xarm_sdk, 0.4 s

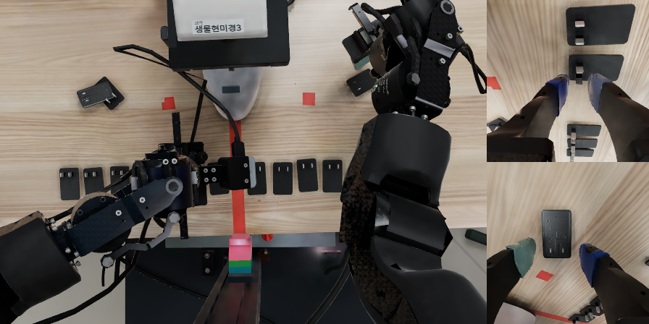R 312 -194 40, -3 4 -100, -86 -50 0, 40. L 181 75 26, 10 2 -99, -99 -3 -10, 18. Camera 154 -29 714, 6 3 -100, -2 -100 -3
right.set_servo_cartesian([312.0, -193.7, 39.8, 179.7, 2.5, -59.7])
right.set_gripper_position(337)
left.set_servo_cartesian([180.9, 74.6, 26.0, -174.2, 0.7, -88.2])
left.set_gripper_position(150)

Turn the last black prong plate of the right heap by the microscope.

right.set_servo_cartesian([310.7, -188.7, 16.6, 180.2, 2.7, -59.5])
right.set_gripper_position(338)
left.set_servo_cartesian([214.1, 115.6, 61.4, -153.8, -12.5, -77.4])
left.set_gripper_position(156)
